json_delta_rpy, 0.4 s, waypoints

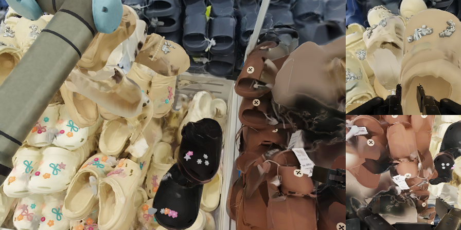R 373 -366 1354, 46 2 -89, 2 100 3, 88. L 713 316 1331, 22 15 -96, -7 -98 -17, 26. Camera 94 -72 1952, 51 10 -85, 20 -98 0

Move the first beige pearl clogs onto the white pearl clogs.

{"left": {"position": {"x": 1.2, "y": 3.5, "z": -17.3}, "rotation": {"roll": 0.0, "pitch": 0.1, "yaw": 0.0}, "grip": 0.00}}
